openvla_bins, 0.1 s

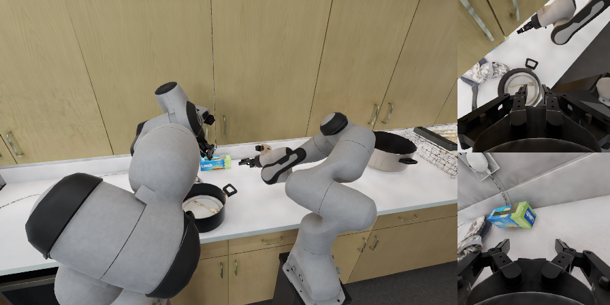R 99 75 1415, -64 21 74, 77 19 61, 85. L -89 9 914, 27 58 76, 80 30 -52, 28. Camera 889, 0 -85 -53

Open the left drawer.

128 127 128 128 128 128 254 130 140 128 122 140 134 83
